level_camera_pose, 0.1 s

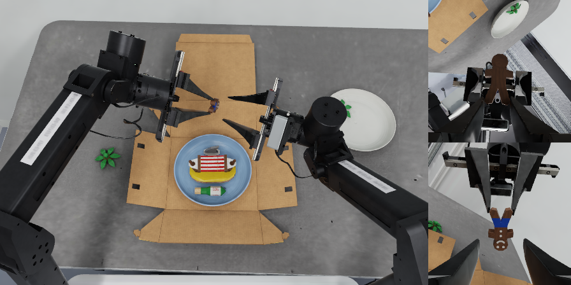R 36 601 375, -95 -1 31, 25 -64 73, 44. L -12 574 368, 90 44 4, 25 -58 77, 25. Camera 848, 0 89 45, 100 0 0
R509650344405499531525436573044 L497644342590544504525442577025

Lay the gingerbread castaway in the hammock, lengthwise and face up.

R506650345405499532525436573044 L497643342590544504525441577000
